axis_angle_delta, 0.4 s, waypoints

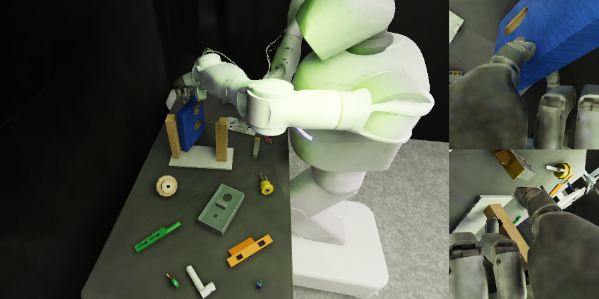R 284 -154 89, 6 58 -81, -100 9 -1, 38, tips -52 -67 200, -50 -112 199, -29 -73 101, -9 -76 96, 11 -84 87. L 548 -111 203, 14 13 -98, 92 -37 8, 26, tips -44 79 195, -45 115 195, -23 80 98, -2 81 92, 15 86 84. Camera 364 727 826, 4 -70 -72, -100 -5 0

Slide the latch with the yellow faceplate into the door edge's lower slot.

right position: -2.3 3.3 -3.9; rotation: 0.93 -0.08 -0.37 19.4; gripper: 4.0; thumb: 0.0 -0.1 0.0; index: 0.0 0.1 0.0
left position: 0.0 0.0 0.0; rotation: 0.64 0.77 0.00 0.1; gripper: 0.0; thumb: 0.0 0.0 0.0; index: 0.0 0.0 0.0
